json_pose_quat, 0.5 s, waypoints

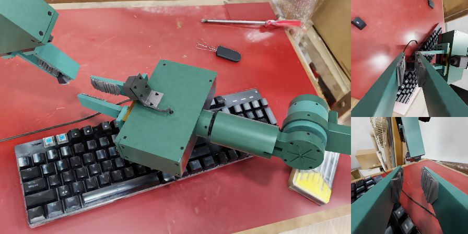R 436 119 86, 56 78 -28, 82 -58 0, 27. L 470 158 104, -14 -66 -74, -44 -63 64, 17. Camera 169 145 509, 43 -28 -86, -23 -95 19
{"right": {"position": [0.436, 0.119, 0.086], "rotation": [0.276, -0.710, -0.367, -0.534], "gripper": 0.027}, "left": {"position": [0.470, 0.158, 0.104], "rotation": [0.360, 0.902, -0.236, 0.016], "gripper": 0.017}}

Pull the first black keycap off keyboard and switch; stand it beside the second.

{"right": {"position": [0.438, 0.124, 0.083], "rotation": [0.275, -0.711, -0.369, -0.532]}, "left": {"gripper": 0.004}}
